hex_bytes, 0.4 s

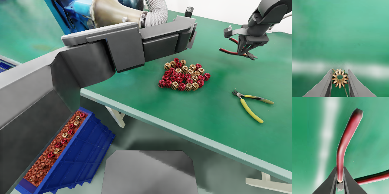R 412 343 421, 11 99 0, 16 -2 99, 10. L 157 349 481, 21 79 58, 94 1 -34, 25. Base. Camera 407, 0 87 50, 100 0 0

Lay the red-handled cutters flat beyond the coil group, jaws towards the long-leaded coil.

89F87F8358737BEB83FFF7F880A7FC7D77FE82DDB4800800800
